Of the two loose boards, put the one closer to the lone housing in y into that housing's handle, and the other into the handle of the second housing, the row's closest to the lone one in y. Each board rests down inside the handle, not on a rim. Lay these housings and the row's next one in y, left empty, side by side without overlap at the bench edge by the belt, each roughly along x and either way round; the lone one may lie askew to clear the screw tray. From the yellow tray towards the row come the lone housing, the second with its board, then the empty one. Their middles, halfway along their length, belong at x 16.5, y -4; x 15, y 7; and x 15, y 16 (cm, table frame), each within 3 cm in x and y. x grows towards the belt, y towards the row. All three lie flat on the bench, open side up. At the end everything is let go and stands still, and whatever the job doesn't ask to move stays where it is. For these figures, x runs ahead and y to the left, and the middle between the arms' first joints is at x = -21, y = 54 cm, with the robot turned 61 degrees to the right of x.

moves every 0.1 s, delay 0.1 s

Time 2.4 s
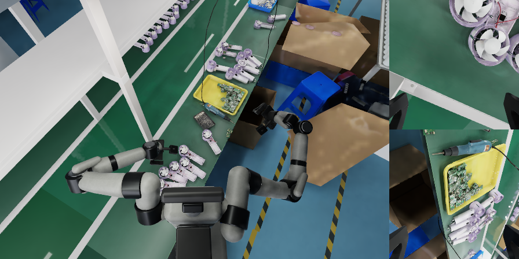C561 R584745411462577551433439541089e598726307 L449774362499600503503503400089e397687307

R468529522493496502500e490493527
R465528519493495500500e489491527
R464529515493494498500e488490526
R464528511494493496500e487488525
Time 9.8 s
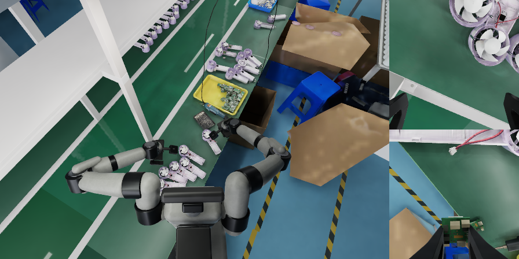C561 R546792407509599507452498588021e583702332 L449774362499600503503503400089e397687307

R493500490499519500500
R493500490499519500500
R491499491499518500500
R489500491499518501500
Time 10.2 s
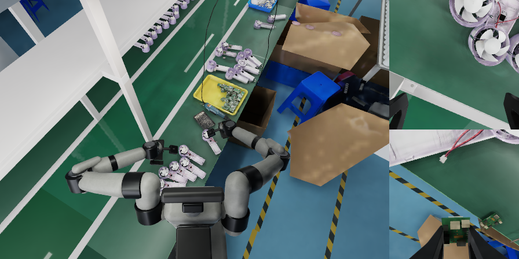C561 R545792404511599504480498598021e582703332 L449774362499600503503503400089e397687307

R491500491499519501500
R491500491500519501500
R490498493500519500500
R489497495501519501500
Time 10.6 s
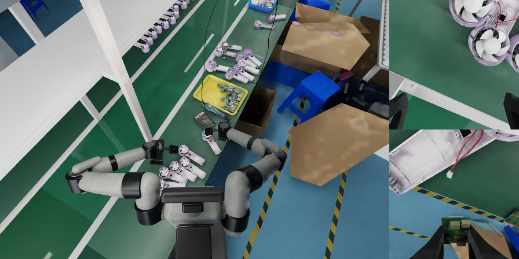C561 R543792398512599499508500600021e580706334 L449774362499600503503503400089e397687307

R489497496501518501500
R491498495501518500500
R491499495501519500500
R490499495501519501500
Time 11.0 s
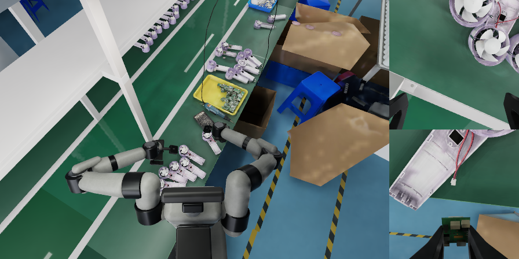C561 R540792396511599496536500593021e577710336 L449774362499600503503503400089e397687307

R490499495501519501500
R490499494501519500500
R490499493501518500500
R493497496501518500500
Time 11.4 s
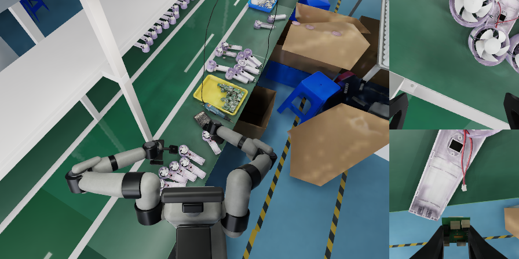C561 R536792392508599493560501580021e574715337 L449774362499600503503503400089e397687307

R496494500502521499500
R496495498501523499500
R493499493500523499500
R500499499502520497500e473436514
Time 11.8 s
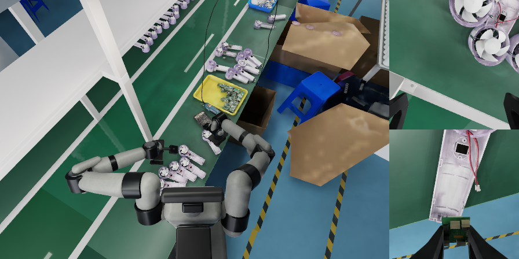C561 R532794387504599489577504564021e570710340 L449774362499600503503503400089e397687307

R508491518506515496500e479458509
R504491521506507498500
R499502506502503499500
R498508498500503500500
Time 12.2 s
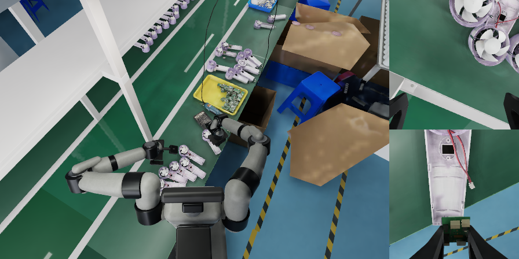C561 R532793389505599491587500550021e563696344 L449774362499600503503503400089e397687307

R500507500501503499500e490493503
R502505502501503499500e488491503
R498502503501503500500
R495498506502502501500
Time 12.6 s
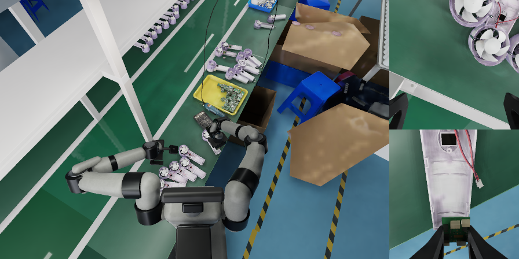C561 R533797387506599490588500547021e561695344 L449774362499600503503503400089e397687307

R499499503
R502499504e494494501
R502499504e494494501
R499498504
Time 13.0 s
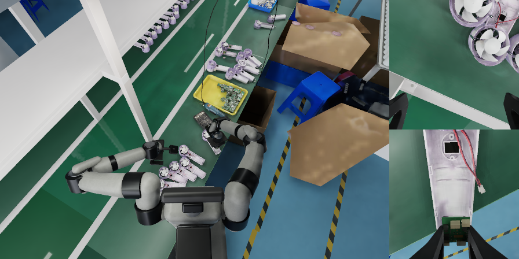C561 R532797387506599491589499546021e559694345 L449774362499600503503503400089e397687307

R498497503
hold
hold
hold
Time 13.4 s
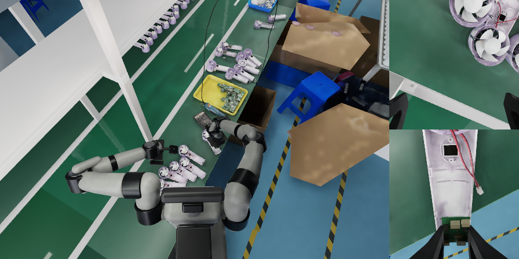C561 R532797388505599491589499546021e559693345 L449774362499600503503503400089e397687307

hold
hold
hold
hold
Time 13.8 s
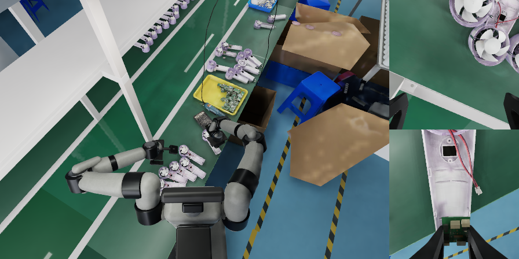C561 R532797388505600492589499546021e559693345 L449774362499600503503503400089e397687307

hold
R499505499
R498509499
R499510499
R499509498e487497503
R500508499e484493503
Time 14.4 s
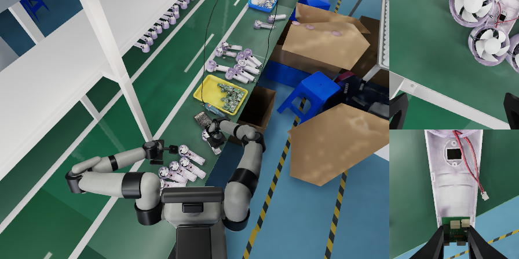C561 R532799387504599491589500545021e558694345 L449774362499600503503503400089e397687307

R498504502
R494502505
R498504501
R499503500e492498501
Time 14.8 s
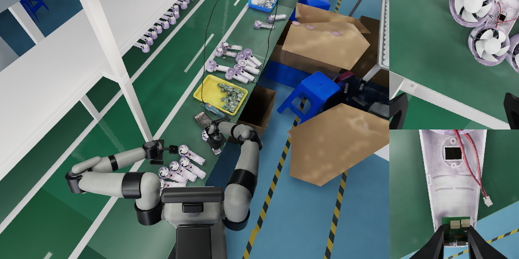C561 R532802387505599491589499546021e554693346 L449774362499600503503503400089e397687307

R499502500e492497501
hold
R498498503
R498499502
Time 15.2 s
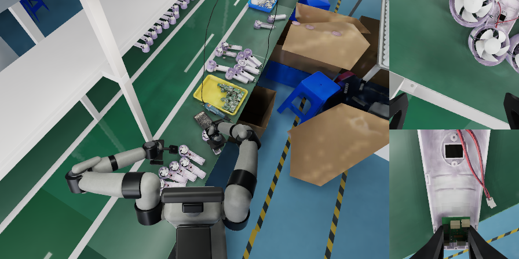C561 R532803387505599491589499546021e552693346 L449774362499600503503503400089e397687307

hold
hold
R501500500500499500514
R501500500500499500511
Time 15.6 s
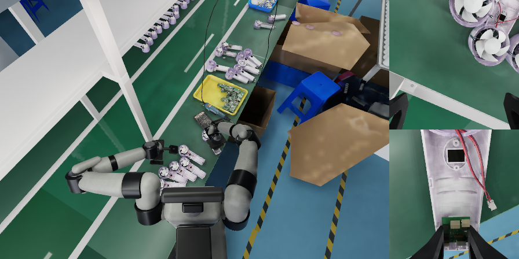C561 R531803387505599491589500546023e552693346 L449774362499600503503503400089e397687307

R499500500500500500507
hold
hold
hold
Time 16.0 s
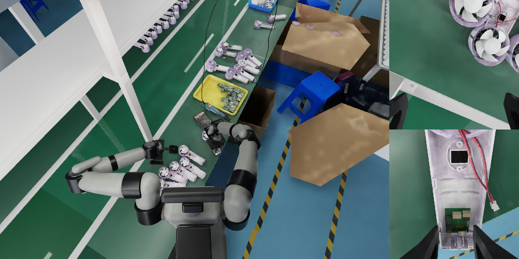C561 R531803387504599491589500546031e553692346 L449774362499600503503503400089e397687307

R501485500
R501471500
R502464500505500502506
R504465501511500505506e518459483
R506478499515501507511e521465480
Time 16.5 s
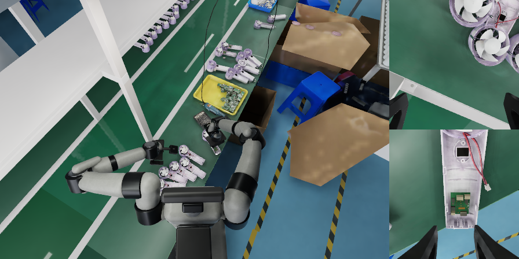C561 R529792387502600496588500547035e556684343 L449774362499600503503503400089e397687307

R505488500517501508509
R503496497517501509512
R507500496516500507508
R508500497516501507512
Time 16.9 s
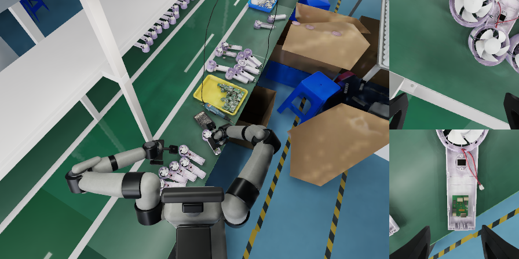C561 R529788387488597520588501547049e565675336 L449774362499600503503503400089e397687307

R505499498517501508509
R504500496517501508512
R505503495516501508508
R504508494511501505509
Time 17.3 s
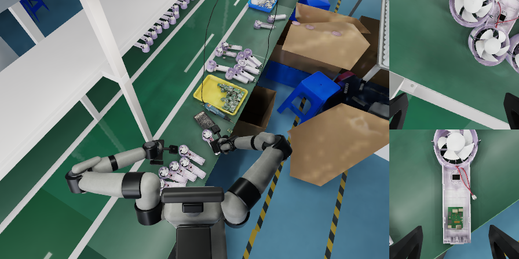C561 R531786388476587544588500547063e573675331 L449774362499600503503503400089e397687307

R503511495505501502506
R500510497503500502500
R501509498503500501500
R503509498502501500500
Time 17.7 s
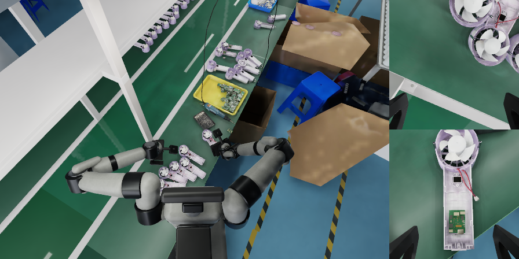C561 R531789387472581551588501547069e576679330 L449774362499600503503503400089e397687307

R503508498502501500500
R502507499503500501500e508512498
R503508498e508513497
R504506497
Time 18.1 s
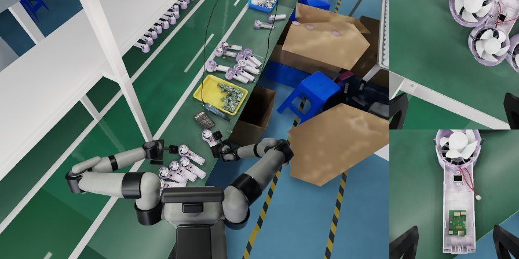C561 R531793386471579554588501547069e577682330 L449774362499600503503503400089e397687307

R502503498
hold
hold
hold
R503509500
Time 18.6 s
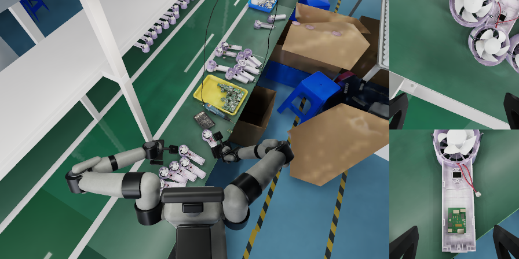C561 R531793386471579554588501547069e578684330 L449774362499600503503503400089e397687307

R504517500501499500500
R504515500
R498513498
R497512499
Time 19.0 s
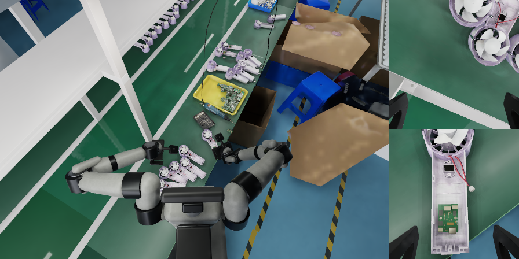C561 R534798387472579555589499546070e578688331 L449774362499600503503503400089e397687307

R498513499
R498510499
R497508500e503510499
R497506501e503509499
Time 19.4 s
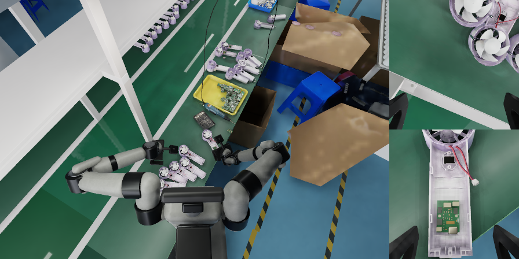C561 R533803386471579555588500547070e577691332 L449774362499600503503503400089e397687307

R500507499
R504508498
R501508498
R500506498
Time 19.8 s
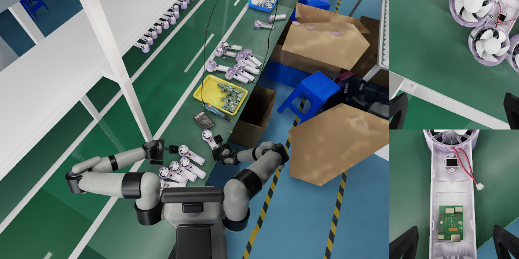C561 R533805387471578555588500547070e578694332 L449774362499600503503503400089e397687307

R499503499
hold
hold
hold
R499500500500500500462
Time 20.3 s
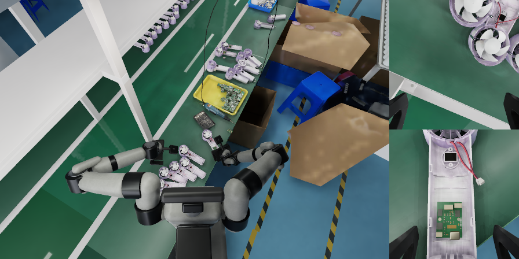C561 R533806387471579555588500547070e578695332 L449774362499600503503503400089e397687307

R499500500500500500462
R499500499500500501476
R500500500500500500492
R500500500500500500492
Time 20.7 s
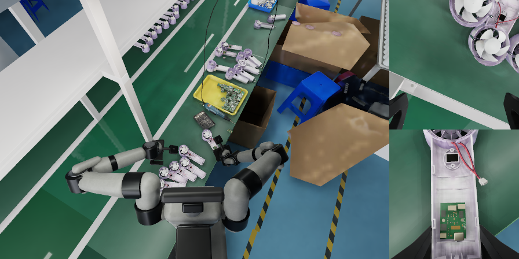C561 R533806387471578555588500547040e578694332 L449774362499600503503503400089e397687307

R501500500500500500492
R501486500
R500472500
R486471505
R476478509
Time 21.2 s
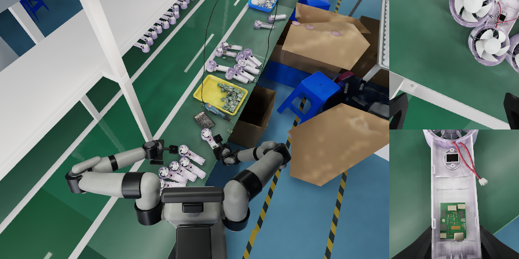C561 R532800387470578555588500548040e578691332 L449774362499600503503503400089e397687307

R472486507499500500490
R466490513e479494515
R470496517500498500490
R470499520
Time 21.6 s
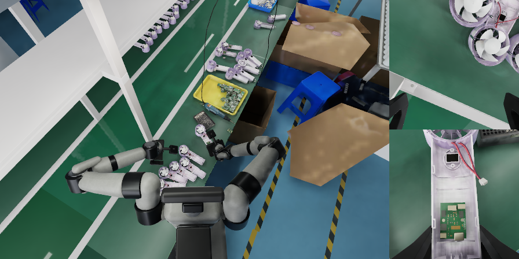C561 R520795390470579554588501548040e571687336 L449774362499600503503503400089e397687307

R474499524
R476499529500499500490
R478501529
R485501516
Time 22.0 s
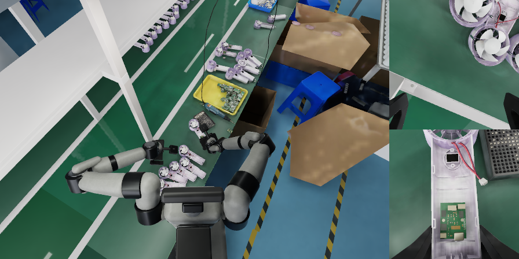C561 R512794402470578554587498549040e563689341 L449774362499600503503503400089e397687307

R483501516e481501508
R481502523499498501490e475503510
R477498531
R482497518
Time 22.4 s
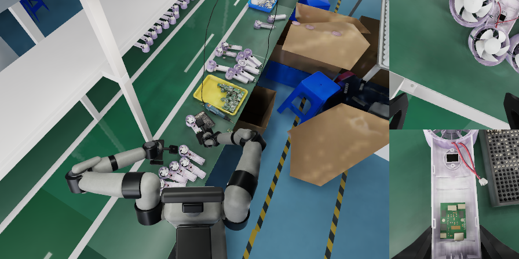C561 R506795411470579554586498550040e556692344 L449774362499600503503503400089e397687307

R483500517
R484504522498499501490
R481500532
R482498518e478504504
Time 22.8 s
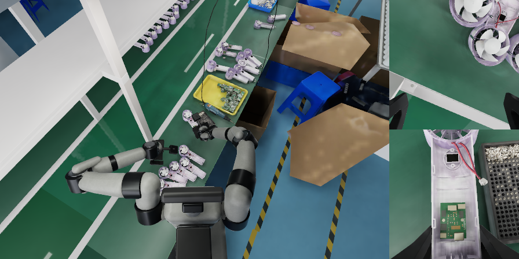C561 R501795421470579554586498551040e548695347 L449774362499600503503503400089e397687307

R483500516499498502490e477506503
R484503524498497501490
R484499533
R480501529
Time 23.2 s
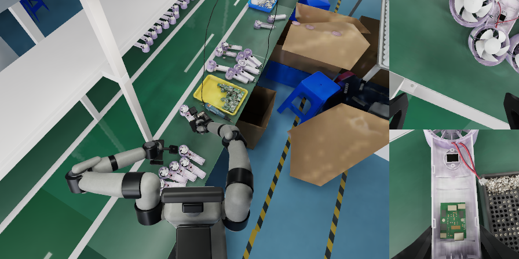C561 R497795432469579553586499551040e538699348 L449774362499600503503503400089e397687307

R479507521499497501490
R483508513499497501490
R486512505
R489516500
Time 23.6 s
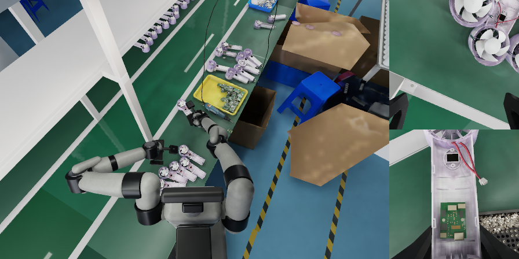C561 R492796442468578553585498553040e523707347 L449774362499600503503503400089e397687307

R491516494500499502490
R489510493
R493503497
R497499500
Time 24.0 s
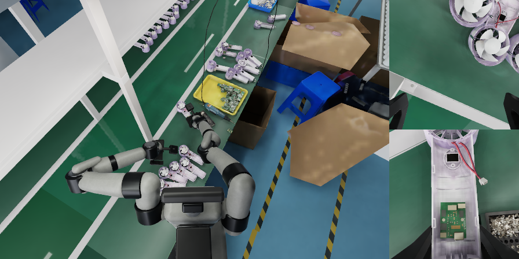C561 R491801441467578553585499553040e514712344 L449774362499600503503503400089e397687307

R497499500
R497499500
R497498500
R498499500
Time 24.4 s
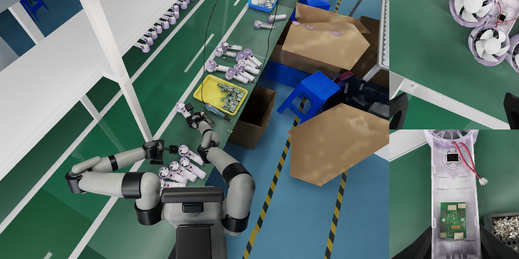C561 R490801440466578553584500554040e514712344 L449774362499600503503503400089e397687307

R501499501e497503498
R503500501e497503497
hold
R496502498
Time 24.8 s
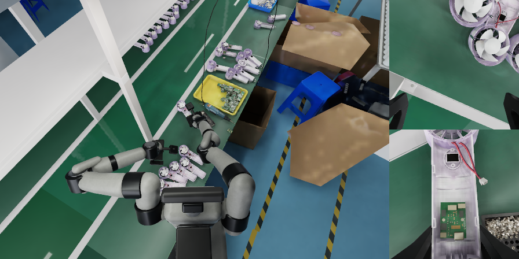C561 R491800441467578554585499553040e513712344 L449774362499600503503503400089e397687307

R498501499
hold
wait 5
Re499503498
hold
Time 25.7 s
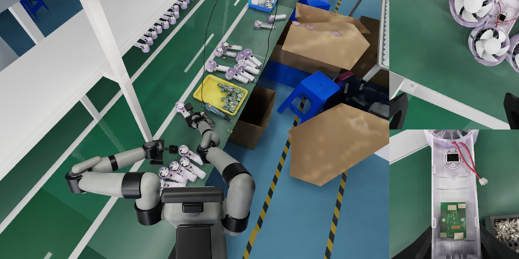C561 R490800441466578553584499554040e513712344 L449774362499600503503503400089e397687307

hold
R497500499
hold
hold
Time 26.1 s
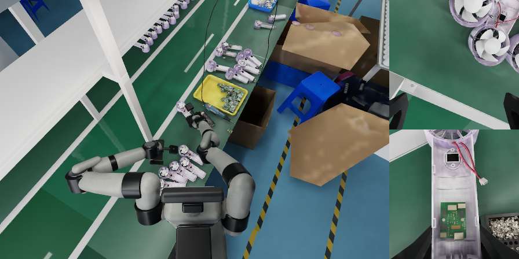C561 R491800441467578554585499553040e513712343 L449774362499600503503503400089e397687307

hold
hold
R501504498499501500490
R502508497499502500490
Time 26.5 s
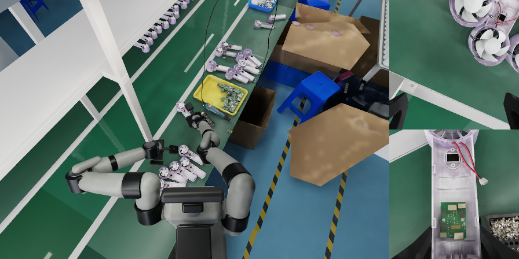C561 R491800441467578554584499554040e513713343 L449774362499600503503503400089e397687307

R503509496
R504509497499503499490
R505505499500503499490
R506505500
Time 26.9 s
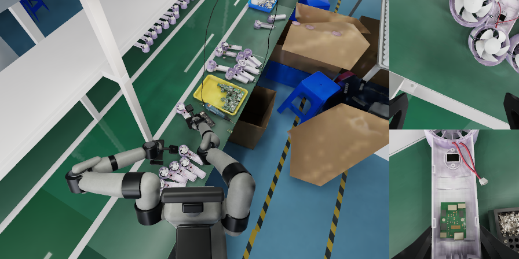C561 R490803439466578553585501552040e514714343 L449774362499600503503503400089e397687307

R505505500500502499490
R506505500500503499490
R507504501500503498490e505509497
R507502503501502498515e505507497
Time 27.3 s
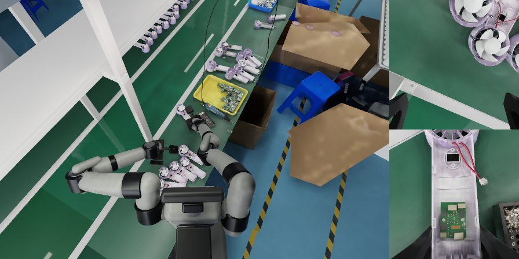C561 R490805438467578552586502551040e514716342 L449774362499600503503503400089e397687307

R507501503501502498515
R507500502500502499511
R506500502
R506500502
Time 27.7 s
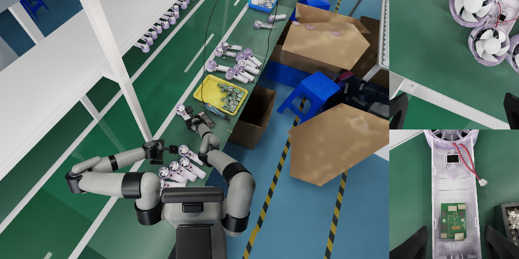C561 R490805438467578553586502551053e515717342 L449774362499600503503503400089e397687307

R506500502
R505501502
R504501501
R503501501
